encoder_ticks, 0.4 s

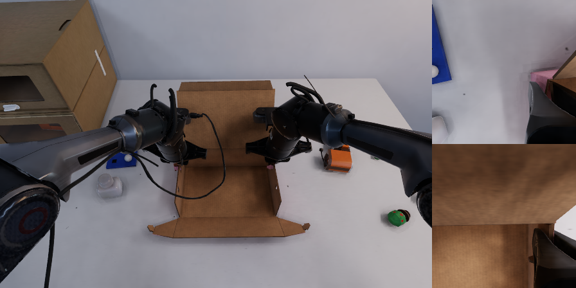R joints 28 110 -83 -9 49 35, 404 -106 62, 30 -1 -95, -1 -100 0, 5. L joints -31 110 -79 16 45 -29, 407 128 60, 34 1 -94, -13 -99 -6, 13. Camera 10 31 575, 65 1 -76, -1 -100 -1
2364,3296,1098,1946,2601,2443,5,1693,3298,1152,2225,2560,1718,13

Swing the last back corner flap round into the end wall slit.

2365,3296,1098,1946,2602,2446,2,1693,3301,1136,2204,2582,1660,2
